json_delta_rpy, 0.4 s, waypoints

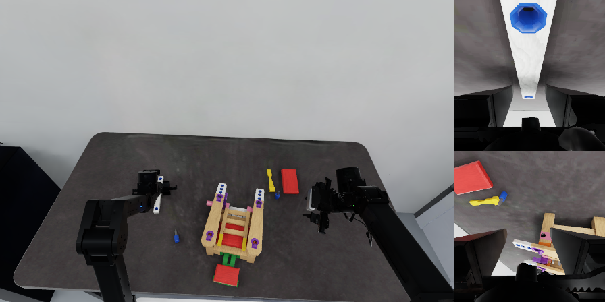R 332 -222 172, 33 41 -85, -94 27 -23, 55. L 492 338 13, 71 8 -70, -11 99 0, 41. Camera -55 41 886, 66 1 -75, 4 -100 2

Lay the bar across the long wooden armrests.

{"right": {"position": {"x": -0.2, "y": 0.1, "z": 0.2}}, "left": {"position": {"x": 1.0, "y": 0.6, "z": 0.9}, "rotation": {"roll": -0.1, "pitch": -0.3, "yaw": 0.0}, "grip": 0.00}}
